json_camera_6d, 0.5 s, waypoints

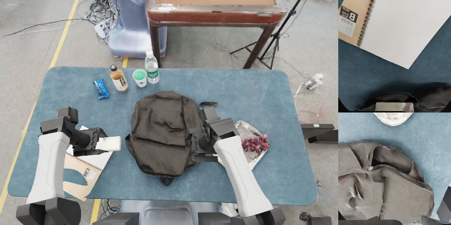R 74 146 728, -18 42 89, 3 91 -42, 74. L -265 137 766, 21 38 90, -5 -92 40, 55. Camera 885, -1 -39 -92
{"right": {"position": [0.074, 0.146, 0.728], "rotation": [0.983, 0.052, 0.178, 0.028, 0.908, -0.417], "gripper": 0.074}, "left": {"position": [-0.265, 0.137, 0.766], "rotation": [-0.977, 0.128, 0.171, -0.051, -0.916, 0.397], "gripper": 0.055}}

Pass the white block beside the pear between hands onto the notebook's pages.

{"right": {"position": [0.073, 0.143, 0.725], "rotation": [0.981, 0.053, 0.184, 0.028, 0.912, -0.408], "gripper": 0.074}, "left": {"position": [-0.384, 0.149, 0.828], "rotation": [-0.975, 0.104, 0.197, -0.022, -0.925, 0.380], "gripper": 0.040}}
